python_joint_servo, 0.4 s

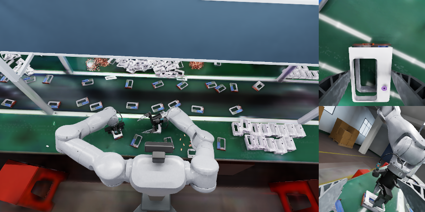R joints -42 -74 21 -53 46 -48 76, 344 122 189, -43 90 0, 78 37 50, 82. L joints 9 -27 25 -93 25 -27 -53, 366 319 34, -1 0 -100, -43 90 0, 63. Camera -147 10 1258, 52 -1 -85, 3 -100 3
right.servo_j([-0.742, -1.293, 0.366, -0.925, 0.798, -0.837, 1.329])
right.gripper.move(0.082)
left.servo_j([0.151, -0.472, 0.439, -1.626, 0.429, -0.470, -0.931])
left.gripper.move(0.063)

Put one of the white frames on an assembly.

right.gripper.move(0.083)
left.servo_j([0.157, -0.474, 0.439, -1.620, 0.436, -0.467, -0.922])
left.gripper.move(0.052)
